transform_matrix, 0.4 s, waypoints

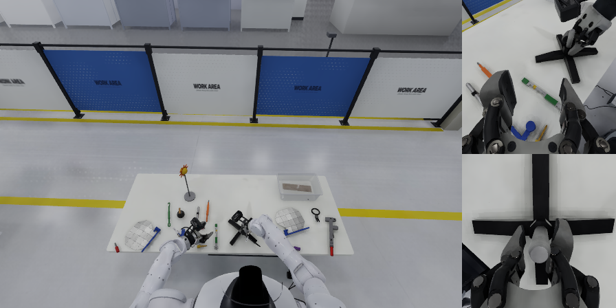R 507 -17 43, 30 40 -87, 78 -63 -3, 40. L 448 181 159, 66 -69 -28, -73 -68 -4, 63. Camera -101 44 1323, 70 2 -71, 3 -100 0
right matrix: 0.557 0.775 0.298 0.507 0.663 -0.631 0.403 -0.017 0.500 -0.027 -0.866 0.043; gripper: 0.040
left matrix: 0.164 -0.731 0.663 0.448 -0.234 -0.681 -0.694 0.181 0.958 -0.041 -0.283 0.159; gripper: 0.063

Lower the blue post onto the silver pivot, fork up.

right matrix: 0.558 0.773 0.301 0.499 0.659 -0.633 0.406 -0.031 0.505 -0.028 -0.863 0.076
left matrix: 0.532 -0.699 0.479 0.437 -0.127 -0.624 -0.771 0.224 0.837 0.349 -0.421 0.160; gripper: 0.027
